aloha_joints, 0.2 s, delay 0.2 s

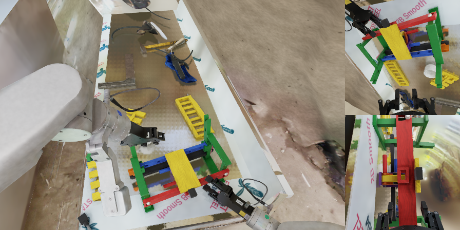R joints 66 67 -117 -122 -22 23 -39, 397 -84 67, 74 67 1, -1 -1 100, 51. L joints -142 40 118 -96 -11 -43 -54, 441 81 263, 34 -39 -86, 18 92 -34, 24. Camera 121 71 694, 68 -10 -73, -15 -99 0
[-2.486, 0.697, 2.067, -1.681, -0.199, -0.743, -0.935, 0.34, 1.160, 1.167, -2.035, -2.132, -0.377, 0.402, -0.673, 0.73]

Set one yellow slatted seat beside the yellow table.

[-2.312, 0.785, 1.962, -1.603, 0.219, -1.071, -0.698, 0.43, 1.171, 1.247, -2.074, -2.192, -0.476, 0.272, -0.702, 0.74]
